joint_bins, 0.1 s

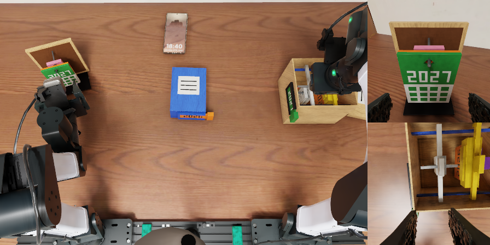R joints -12 93 86 -69 -4 -12, 341 -314 201, 23 0 -97, 1 -100 1, 31. L joints 12 92 16 64 -3 -2, 367 349 139, 93 28 -22, 29 -96 0, 72. Camera 3 20 883, 34 0 -94, 0 -100 0

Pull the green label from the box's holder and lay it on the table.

128 112 109 140 126 129 87 122 119 128 120 130 129 80
